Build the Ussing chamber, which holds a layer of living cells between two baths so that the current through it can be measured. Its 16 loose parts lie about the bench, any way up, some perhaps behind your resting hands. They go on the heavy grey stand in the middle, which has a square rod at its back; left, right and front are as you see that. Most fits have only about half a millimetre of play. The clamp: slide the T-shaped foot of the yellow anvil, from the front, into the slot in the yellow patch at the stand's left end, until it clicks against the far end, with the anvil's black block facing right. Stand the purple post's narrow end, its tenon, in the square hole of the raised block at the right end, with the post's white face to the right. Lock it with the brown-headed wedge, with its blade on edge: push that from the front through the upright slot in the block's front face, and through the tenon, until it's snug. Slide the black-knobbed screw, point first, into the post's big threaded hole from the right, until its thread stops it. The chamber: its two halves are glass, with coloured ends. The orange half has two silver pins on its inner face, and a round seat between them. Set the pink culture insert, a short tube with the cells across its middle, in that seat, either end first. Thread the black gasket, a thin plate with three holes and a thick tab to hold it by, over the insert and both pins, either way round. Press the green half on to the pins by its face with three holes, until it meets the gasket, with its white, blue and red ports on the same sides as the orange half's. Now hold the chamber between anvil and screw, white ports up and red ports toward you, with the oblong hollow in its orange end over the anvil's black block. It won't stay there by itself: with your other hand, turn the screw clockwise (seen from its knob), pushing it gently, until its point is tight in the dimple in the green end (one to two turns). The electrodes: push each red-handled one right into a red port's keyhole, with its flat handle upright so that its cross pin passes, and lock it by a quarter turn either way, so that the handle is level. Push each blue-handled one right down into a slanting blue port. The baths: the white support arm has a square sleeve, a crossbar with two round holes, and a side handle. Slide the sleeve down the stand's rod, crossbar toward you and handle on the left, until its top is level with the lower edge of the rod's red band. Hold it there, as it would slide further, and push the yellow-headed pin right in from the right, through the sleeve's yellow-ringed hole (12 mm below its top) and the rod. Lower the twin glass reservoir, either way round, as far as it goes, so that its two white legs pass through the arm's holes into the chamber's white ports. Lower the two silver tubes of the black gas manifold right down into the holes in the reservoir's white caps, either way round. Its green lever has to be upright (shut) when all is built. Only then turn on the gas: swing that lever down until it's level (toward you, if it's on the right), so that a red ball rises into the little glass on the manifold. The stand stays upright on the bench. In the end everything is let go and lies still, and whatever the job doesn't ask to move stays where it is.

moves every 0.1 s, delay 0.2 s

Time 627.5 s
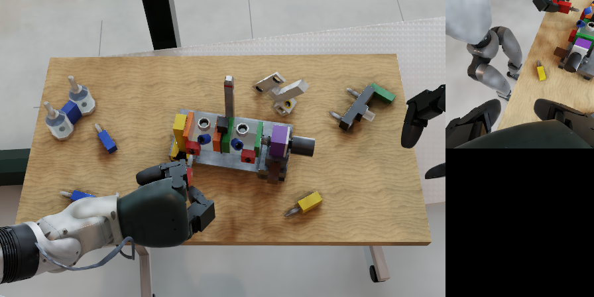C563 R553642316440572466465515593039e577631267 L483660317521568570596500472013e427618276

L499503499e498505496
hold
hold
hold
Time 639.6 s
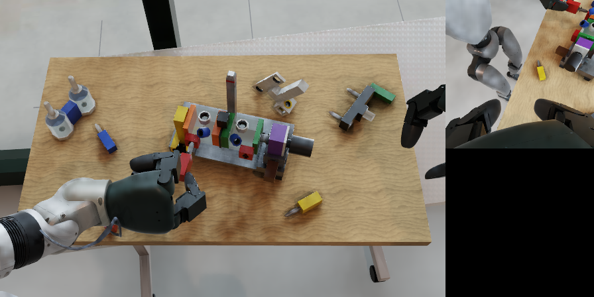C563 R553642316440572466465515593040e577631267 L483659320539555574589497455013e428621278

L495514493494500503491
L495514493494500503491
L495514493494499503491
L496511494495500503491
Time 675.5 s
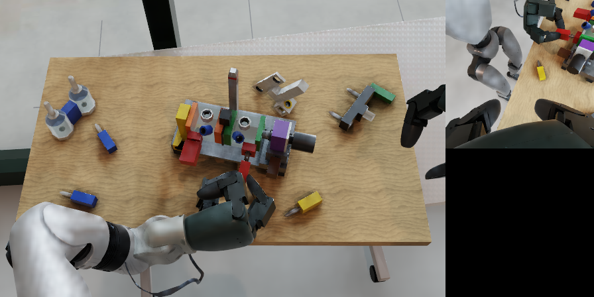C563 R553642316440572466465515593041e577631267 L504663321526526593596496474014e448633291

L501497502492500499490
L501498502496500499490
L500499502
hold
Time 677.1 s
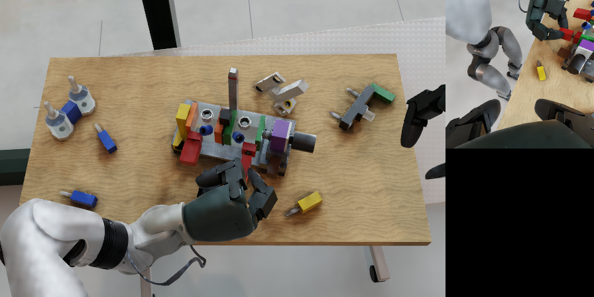C563 R553642316440572466465515593041e577631267 L504661323529535589596487474014e447632291

L502499503
L501499503
L501499503
L501499503
L501499503
L501499503
L501499502
L501498503
L501499503
L501499502
L501498503
L501498503500500495490
L501499503498500489490
L500499503501499490490
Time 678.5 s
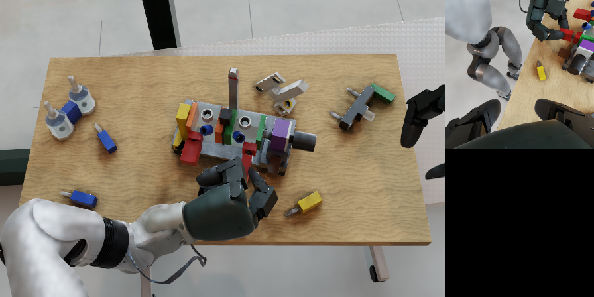C563 R553642316440572466465515593041e577631267 L505661323530535589595486474014e447633291

L501499503503499494490
L501499502506499504490
L501499502507499511490
L500500501505499515490
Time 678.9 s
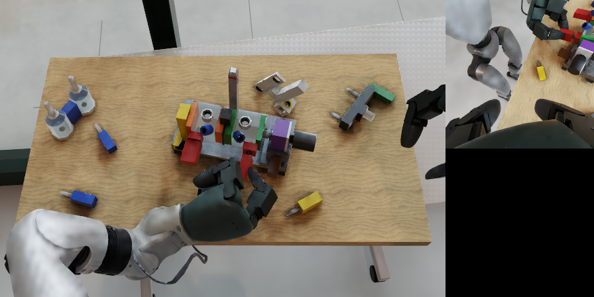C563 R553642316440572466465515593041e577631267 L505662323531531590595481474014e447635291

L501499501503499515490
L500500502499499503490
L499500502498500491490
L498500502498500490490
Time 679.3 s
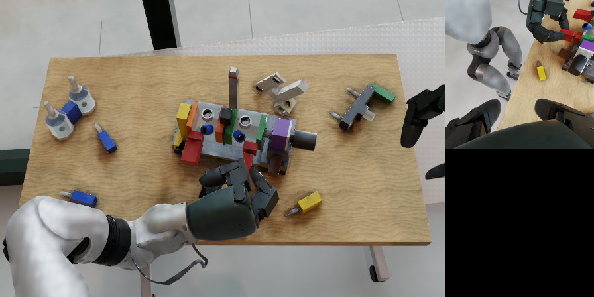C563 R553642316440572466465515593041e577631267 L505662324527531591596494474014e448633292

L499499502499500495490
hold
hold
hold
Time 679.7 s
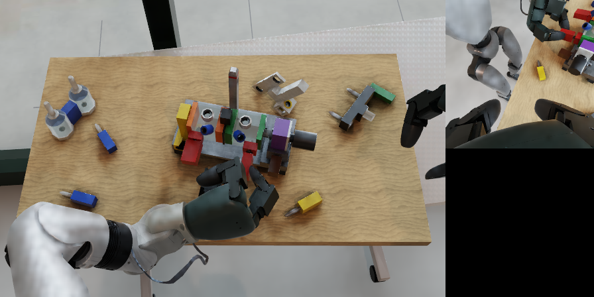C563 R553642316440572466465515593041e577631267 L505661324530531590595484474014e448634291

hold
L500500501
L500500502
L501500503500500501490
L501500503499499503490
L501500504500500501490
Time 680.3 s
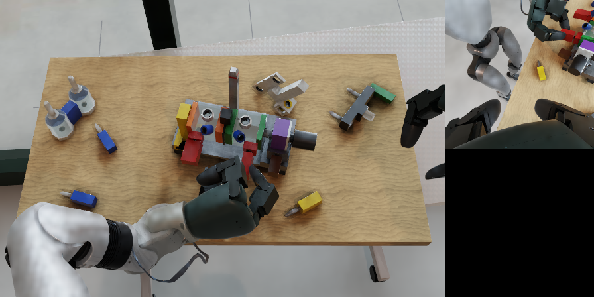C563 R553642316440572466465515593041e577631267 L505661324530531590595484473014e448634291

L501500503501500499490
L501500504
L501500503500499501490
L501500503
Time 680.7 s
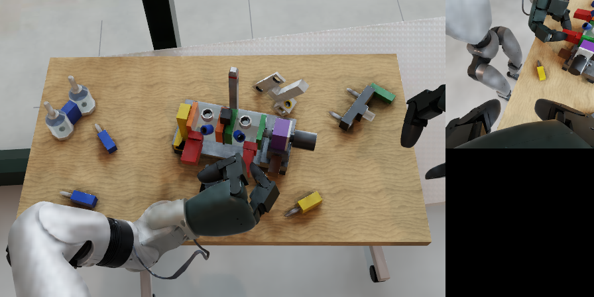C563 R553642316440572466465515593041e577631267 L505661325531530590595484473014e448634291

L501500502
L501500502
L501500502
L501500502
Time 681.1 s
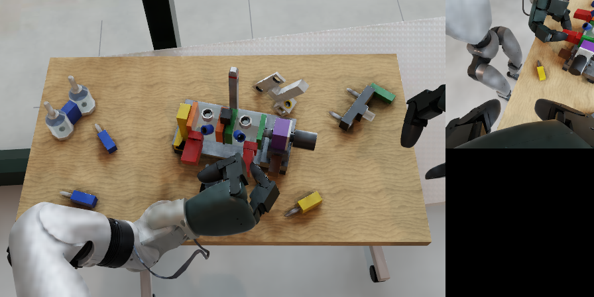C563 R553642316440572466465515593041e577631267 L505661325530530590595484473014e448634291

L501500502
L501500502
L501500502
L501500502
L501500502
L501500502
L501500502
L501500502
L501499502498500501490
L501499502497500502490
L502499502499499509490
L502500503502498517490
L502500501505499522490
L501501500505499523490
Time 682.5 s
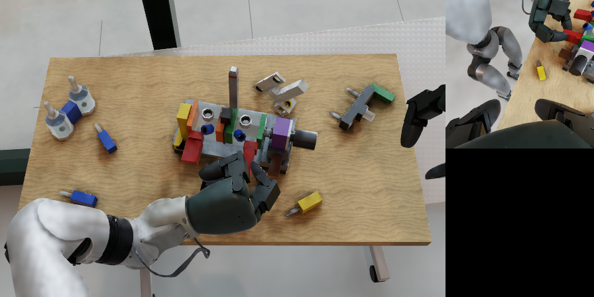C563 R553642316440572466465515593041e577631267 L506661326527534590596492474014e448631292

L500501499505499523490
L500502500505499523490
L500502500503499515490
L499501500502499507490
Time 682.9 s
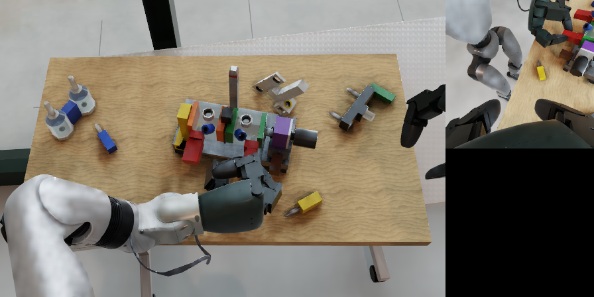C563 R553642316440572466465515593041e577631267 L507662326517534592595520475014e450624295

L499501500501500503490
hold
hold
hold
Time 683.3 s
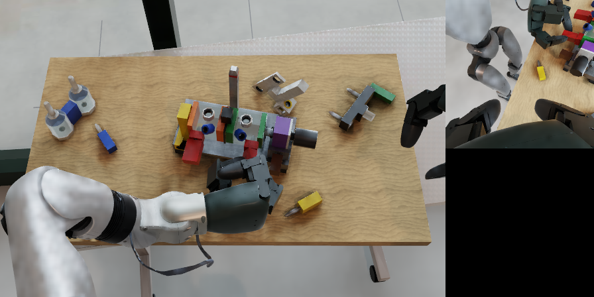C563 R553642316440572466465515593041e577631267 L507662326515534593594525476014e451621296

hold
hold
hold
L500500501502499508490
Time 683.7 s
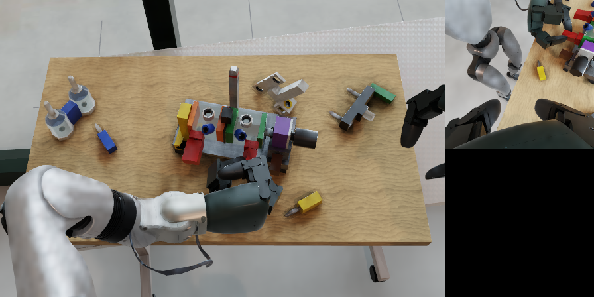C563 R553642316440572466465515593041e577631267 L507662325515533593593526476014e452620296

L500500501504498516490
L500501501505498522490
L499501501505498522490
L499501501505498522490
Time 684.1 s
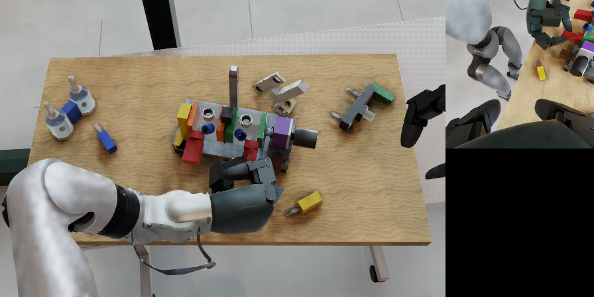C563 R553642316440572466465515593041e577631267 L507663325509532594588542478014e454617297

L499501501505498522490
L499501501505498523490e511488501
L499501501505498523490e510490500
L500501501505498523490
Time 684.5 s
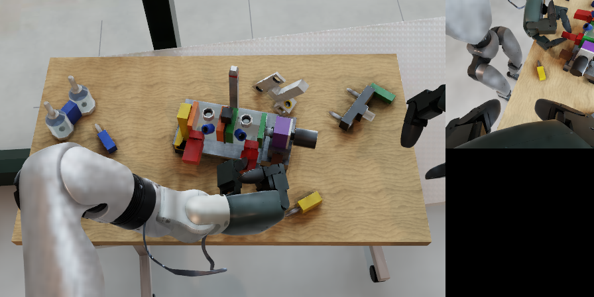C563 R553642316440572466465515593041e577631267 L507664325500526597573566482014e460610298

L499501502505498523490
L499501502505498522490
L499501502504498522490
L499501502504498522490
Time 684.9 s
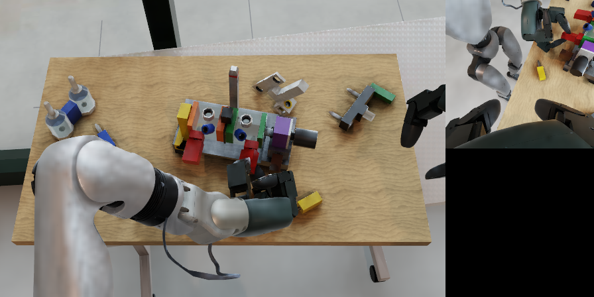C563 R553642316440572466465515593041e577631267 L507665326492517598549586489014e467606297

L499501502505498522490e519498498
L499501502505497522490e519500497
L499500502505498522490
L499500503503498515490
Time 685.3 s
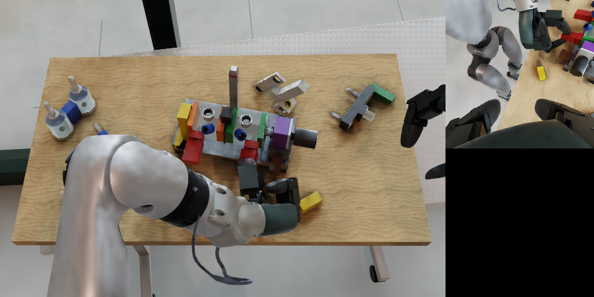C563 R553642316440572466465515593041e577631267 L506666326487507599523597496014e475605296

L499500502501498506490
L499500502
L499500502
L499500502
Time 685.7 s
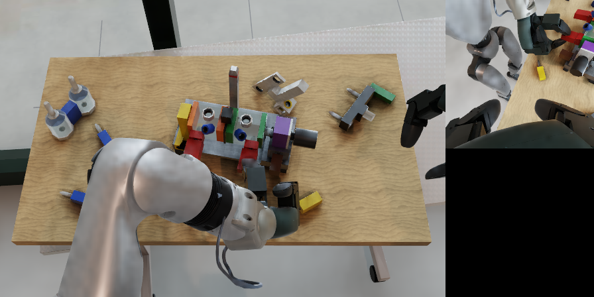C563 R553642316440572466465515593041e577631267 L506666326485504599515599498014e478605296

L499500502
L499500502
L499500502
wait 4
L499500502
L499500502500500500525
L499500502500500500525
L503499498500500500517
L509499491499500499512
L516494486498500497514
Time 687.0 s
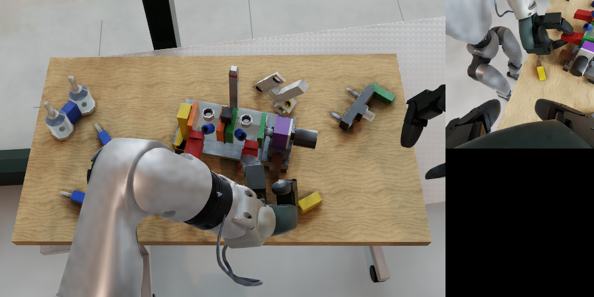C563 R553642316440572466465515593041e577631267 L506666326484504599514599499024e479604295

L520490483497499496512
L524480482491496490510
L527472483486492485508
L525469486481489478507
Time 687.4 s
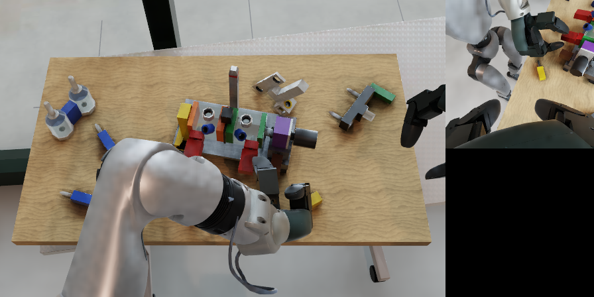C563 R553642316440572466465515593041e577631267 L512662323482507598519598497030e480602294

L523471489478487475506
L516473497478485473505
L511475502479484473505
L502479509481482473505
